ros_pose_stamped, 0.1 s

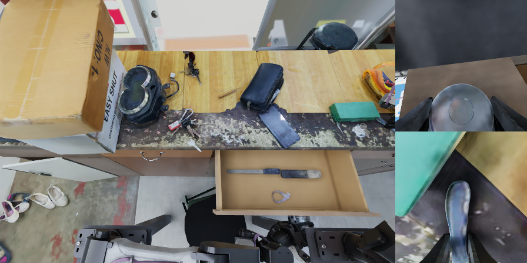R 384 -613 195, 1 0 -100, 67 -74 0, 16. L 40 -279 94, 42 -90 -14, 0 15 -99, 49. Camera 110 90 797, 37 1 -93, 1 -100 -1
right_pose: {position: {x: 0.3836, y: -0.6126, z: 0.1951}, orientation: {x: -0.934, y: -0.359, z: -0.005, w: 0.001}}
right_gripper: {position: 0.0156}
left_pose: {position: {x: 0.0402, y: -0.2792, z: 0.0939}, orientation: {x: -0.141, y: 0.742, z: -0.635, w: 0.162}}
left_gripper: {position: 0.0495}

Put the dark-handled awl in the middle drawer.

right_pose: {position: {x: 0.3785, y: -0.6093, z: 0.2078}, orientation: {x: -0.932, y: -0.362, z: -0.002, w: 0.009}}
right_gripper: {position: 0.0000}
left_pose: {position: {x: 0.0402, y: -0.2792, z: 0.0940}, orientation: {x: -0.142, y: 0.743, z: -0.634, w: 0.162}}
left_gripper: {position: 0.0300}
